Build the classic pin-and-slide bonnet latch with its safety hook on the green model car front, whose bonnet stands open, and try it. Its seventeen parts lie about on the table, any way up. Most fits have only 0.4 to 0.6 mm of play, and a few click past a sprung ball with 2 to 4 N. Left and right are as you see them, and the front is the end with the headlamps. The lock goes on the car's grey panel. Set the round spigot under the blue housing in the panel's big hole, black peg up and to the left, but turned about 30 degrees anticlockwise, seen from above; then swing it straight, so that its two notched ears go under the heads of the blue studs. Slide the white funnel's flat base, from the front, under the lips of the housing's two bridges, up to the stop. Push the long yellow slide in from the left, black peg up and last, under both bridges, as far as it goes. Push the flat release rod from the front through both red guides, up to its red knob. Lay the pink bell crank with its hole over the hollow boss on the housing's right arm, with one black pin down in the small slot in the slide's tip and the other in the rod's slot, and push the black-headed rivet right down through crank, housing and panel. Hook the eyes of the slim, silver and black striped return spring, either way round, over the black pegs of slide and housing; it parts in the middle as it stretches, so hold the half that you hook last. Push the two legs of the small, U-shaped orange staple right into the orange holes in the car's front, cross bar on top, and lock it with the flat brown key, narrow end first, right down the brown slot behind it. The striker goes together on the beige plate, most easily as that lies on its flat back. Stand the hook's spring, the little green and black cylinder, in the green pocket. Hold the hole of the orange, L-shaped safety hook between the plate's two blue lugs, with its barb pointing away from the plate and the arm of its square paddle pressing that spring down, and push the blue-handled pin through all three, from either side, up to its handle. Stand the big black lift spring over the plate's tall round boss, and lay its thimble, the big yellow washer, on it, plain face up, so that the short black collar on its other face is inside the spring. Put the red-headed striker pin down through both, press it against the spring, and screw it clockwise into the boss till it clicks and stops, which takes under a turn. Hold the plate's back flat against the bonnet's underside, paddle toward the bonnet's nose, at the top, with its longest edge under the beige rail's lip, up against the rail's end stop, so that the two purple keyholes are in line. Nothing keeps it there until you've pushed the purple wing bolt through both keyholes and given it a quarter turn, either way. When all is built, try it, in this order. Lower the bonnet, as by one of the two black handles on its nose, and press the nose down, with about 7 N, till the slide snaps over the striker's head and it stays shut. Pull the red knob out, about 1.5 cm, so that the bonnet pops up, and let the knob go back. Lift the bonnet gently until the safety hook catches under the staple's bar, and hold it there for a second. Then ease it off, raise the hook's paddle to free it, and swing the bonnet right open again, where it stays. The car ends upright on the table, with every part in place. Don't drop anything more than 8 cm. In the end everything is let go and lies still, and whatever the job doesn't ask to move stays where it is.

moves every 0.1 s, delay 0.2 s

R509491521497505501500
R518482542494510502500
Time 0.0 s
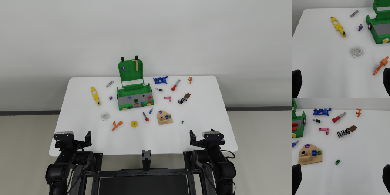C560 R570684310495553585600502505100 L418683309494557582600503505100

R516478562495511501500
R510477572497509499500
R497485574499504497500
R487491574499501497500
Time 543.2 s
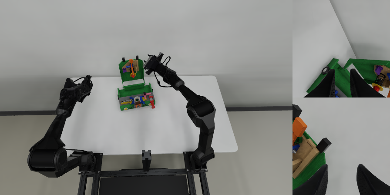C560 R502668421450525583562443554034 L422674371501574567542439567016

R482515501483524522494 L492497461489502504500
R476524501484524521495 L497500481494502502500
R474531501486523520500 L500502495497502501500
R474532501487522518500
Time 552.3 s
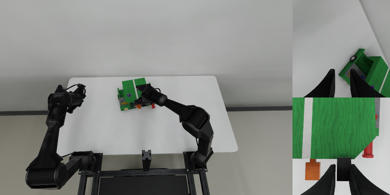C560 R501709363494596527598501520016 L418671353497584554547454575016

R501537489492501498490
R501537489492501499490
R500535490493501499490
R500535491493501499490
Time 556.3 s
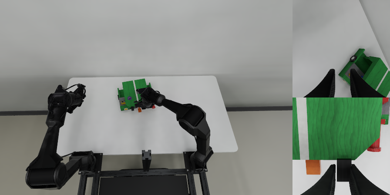C560 R501718360496598517598501519016 L418671353497584554547454575016

hold
hold
hold
hold
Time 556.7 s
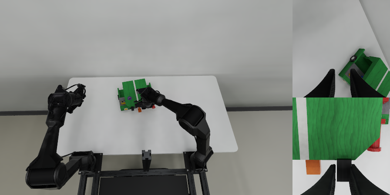C560 R501718360496598517598501519016 L418671353497584554547454575016

R501499501500500500514
R501499501500500500511
R500500500501500500507
R500501497
R500502497
R500502497
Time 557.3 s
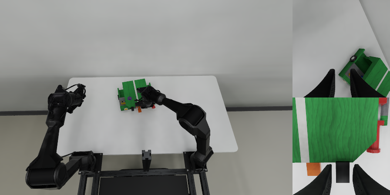C560 R501717361495598517598502517025 L418671353497584554547454575016

R501497497 L522502509503508497500
R500491497 L543504518506517495500
R501484496 L562505523508524492500
R501479495 L571506523509527491500
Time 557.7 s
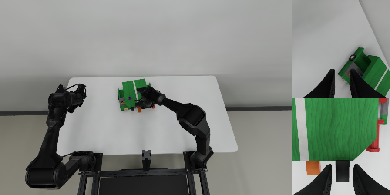C560 R501717361495598517598502518025 L420671354500584555549452573016

R504479500498507501500 L576506517510526490500
R506480504497514504500 L577505513510525490500
R509487509496524507500 L578504506510523490505
R513492513494531509500 L577503502510522490505
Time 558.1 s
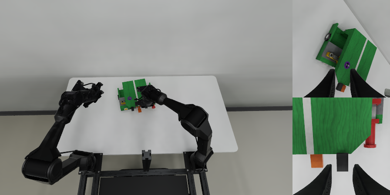C560 R502711360495598517599502515025 L444673361525577559562441551016

R514496516493535511493 L577503496510521490505
R514497517493536511493 L576502493510520489500
R512500521493536512491 L575503490510517489500
R510503525493536512494 L575503489510515489500
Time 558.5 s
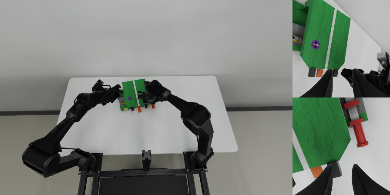C560 R506709365491599514598511482021 L470674361549567556565430527022

R508509531492536511492 L574506488511511491505
R507514536491536511494 L572508488511509492505
R505519543491536512495 L569516491512504494505
R504522547491536512500 L567522494513500496500
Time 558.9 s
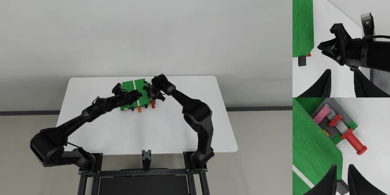C560 R510709373485598512581519444012 L496676357566555552560420508026

R502525551491536512500 L558533503514491502505
R501527553491536512500 L549542512516485508500
R501527550491533511492 L528552522515478515500
R502527545491530510492 L513558526515475520500
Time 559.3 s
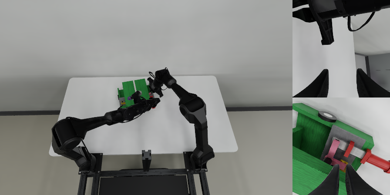C560 R511716390478597512549522415007 L519686355567546558559419497032

R501529529493521507500 L497559522513475524500
R501530516495513505500 L487559516512475526500
R499522506497506503500 L479555506509477527500
R499511504498503502500 L475552499508479528500
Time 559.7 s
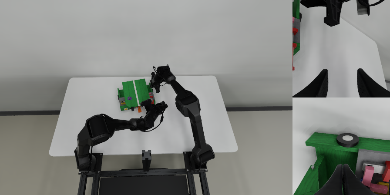C560 R512726403473595513518518403000 L524708362538548579576435503033

R499504503 L476542500505484524500
R500502502 L479534504504488519500
R500503501 L486518505503493511500
R500503500 L493505503502497505500
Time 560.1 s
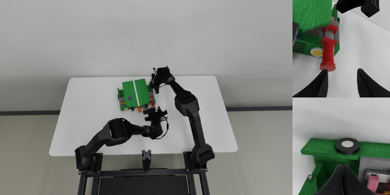C560 R512729404472595512516517403000 L518726363506548587590459516033

R501503500 L496498502
L498496502
L498496502
L498495501
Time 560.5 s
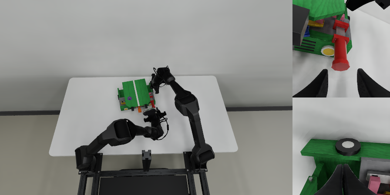C560 R512730404472595512515517402000 L516731364500548588592465519033

L498496501
L498497501
L499498501
L499498500
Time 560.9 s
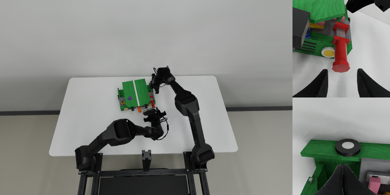C560 R512730404472595512514516402000 L515730364500547588592465519033

hold
hold
hold
hold
hold
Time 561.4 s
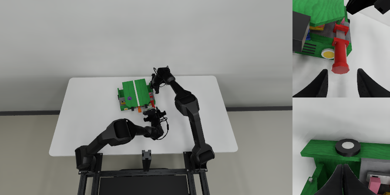C560 R512730404472595512514516402000 L515729364499547588592465519033

hold
R500504500 L500503505
R500508500 L500506511
R500511500 L501508515
R500512500 L503510515500501501500
R501512500 L505510513
R501512499 L505508508
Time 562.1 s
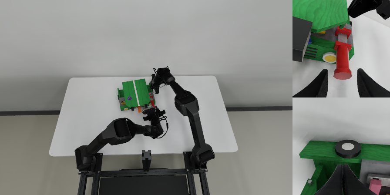C560 R512731404471595512514516402000 L514730367498546589591465521033

R501512499 L507506503
R501511499 L506504501
R501511499 L506504500
R501511499 L506504500
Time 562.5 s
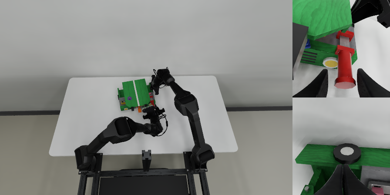C560 R512734404471595512514516402000 L514731370497546589591465521033

R501512499 L506504500
R501511498 L505503500500502500466
R502511498 L503502500500501500466
R502511497 L502501500500501500476
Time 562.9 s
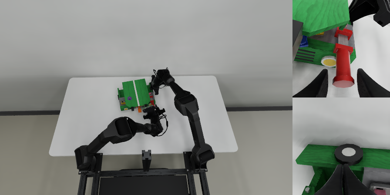C560 R512734405471595513514517402000 L514732370498547588592466520029

R502511497 L502501500500501500476
R502511497 L502501500500500500476
R502511497
R502510497
R502510497
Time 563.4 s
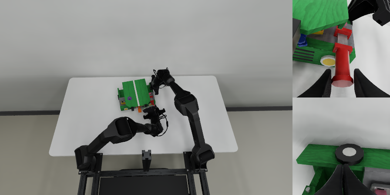C560 R512734405470595513514518403000 L515732370498546589592466520025

R502510497
R502510497
R502510497
R502510497
R502510497
R502510497
R502510497
R502510497
R502510497
R502510497
R502510498 L502501498
R502510499 L502501496
R502510500 L503501494
R501510500 L504501492499502499490
R501510501 L504501490
R502510501 L505502488
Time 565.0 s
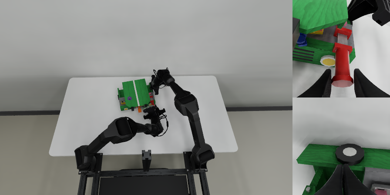C560 R511734405470595513514518403000 L515732370498546589592466520025

R502510500 L506501486
R503510498 L507502484
R503510497 L509502483498503499490
R503510497 L510503482498504499490
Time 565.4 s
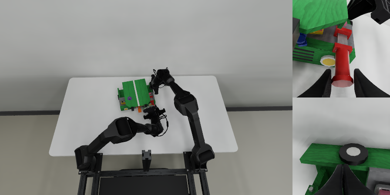C560 R511734406470594514514519403000 L515732370498546589592466520025

R503510497 L510503482498504499490
R503509498 L509502482498504499490
R502509497 L509502483498504499490
R502509497 L509502483498504499490
R502509497 L509502483498504499490
R503509497 L509502483498503499490
R502509498 L508502484498503500490
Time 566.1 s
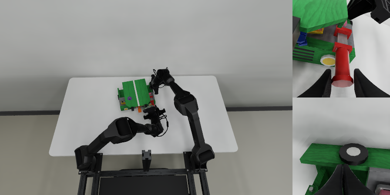C560 R511734406470594514514519403000 L515732369498546589592466520025

R502509498 L508502485498503500490
R502509497 L508502486498503499490
R502508496 L508502487498503499490
R502508496 L508502488498503499490
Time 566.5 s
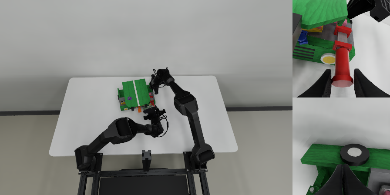C560 R511734407470594514514519403000 L515732368498546589592466520025

R502508496 L508502488498503499490
R502508496 L507502489498503499490
R502508496 L507502490
R502508496 L507502491
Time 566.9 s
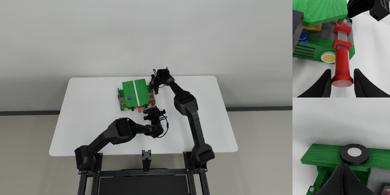C560 R511734407470594514514519403000 L515732368498546589592466520025

R502508496 L506502493
R502508496 L506502496
R502508496 L505502498
R502508496 L505502498
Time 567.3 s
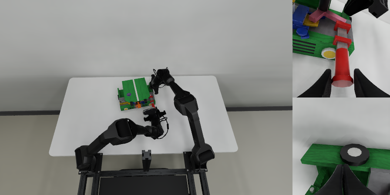C560 R511734407470594514514519403000 L515732366498547588592466520025

R502508496 L505502498
R502508496 L505502498
R502508496 L505501498
R502508496 L505501498
R502508496 L505502498
R502508496 L505502498
R502508496 L505502498
R502508496 L505501498
R502508496 L506501497
R502508496 L507502497
R502508496 L507502496
R502508496 L506501496
R502508496 L505501496
R502508496 L504502495
R502508496 L503502495
R502508496 L502502495
R502508496 L504502495
R502508496 L506501495
R502508496 L506501495
R502508496 L506501495
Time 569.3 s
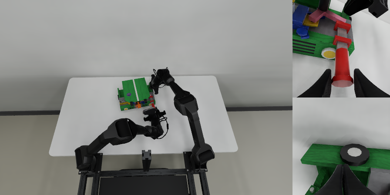C560 R511734407470594514514519403000 L515732366499547588592466519025

R502508496 L506502495
R502508496 L505502495
R502508496 L506501495
R502508496 L506501495
R502508496 L505501495
R502508496 L505501495
R502508496 L506502495
R502508496 L505502495
R502508496 L505501495
R502508496 L506501495
R502508496 L506502495
R502508496 L507501495
R502508496 L508500496
R502508496 L509500496
R502508496 L509500496
R502508496 L508500495
R502508496 L506500495
R502508496 L505500495
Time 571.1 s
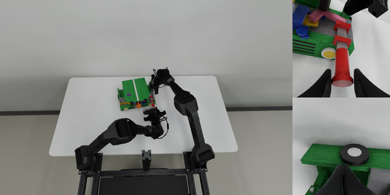C560 R511734407470594514514519403000 L515732366499547588592466520025

R502508496 L504500495
R502508496 L502500495
R502508496 L501500494
R502508496 L502501494
R502508496 L504501495
R502508496 L505501495
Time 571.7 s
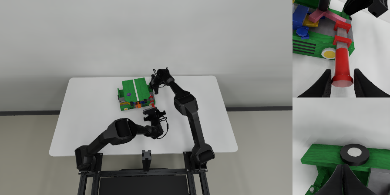C560 R511734407470594514514519403000 L515732366499547588592466519025

R502508496 L506502495
R502508496 L506502495
R502508496 L506502495
R502508496 L506502495
R502508496 L506502495
R502508496 L506502495
R502508496 L506502495
R502508496 L506502495
R502508496 L506502495
R502508496 L506502495
R502508496 L506502495
R502508496 L506502495
R502508496 L506502495
R502508496 L506501495
R502508496 L507502495
R502508496 L508503496
R502508496 L510503496
R502508496 L511503496
R502508496 L509503496
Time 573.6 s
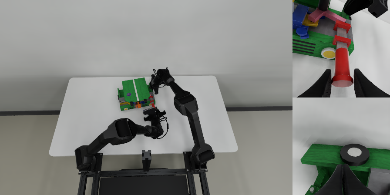C560 R511734407470594514514519403000 L515732366499547588592465520025

R502508496 L507503495
R502508496 L506503495
R502508496 L504503495
R502508496 L503503494
